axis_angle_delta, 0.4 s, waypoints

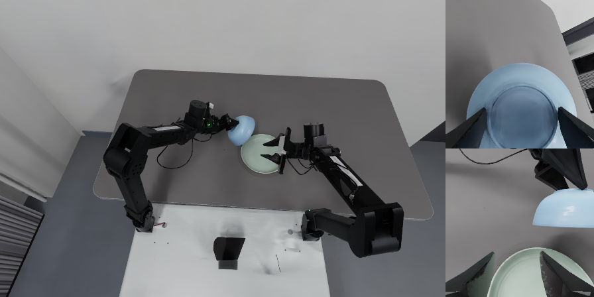R 253 -126 168, 28 81 -52, 96 -22 17, 40. L 383 1 144, 45 -79 -42, -30 -57 76, 63. Camera -197 12 911, 52 2 -86, 6 -100 1

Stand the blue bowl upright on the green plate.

right position: 0.9 1.1 1.3; rotation: 0.98 0.06 0.16 14.7; gripper: 4.1
left position: -2.1 0.9 3.1; rotation: -0.97 0.04 0.23 16.4; gripper: 2.2
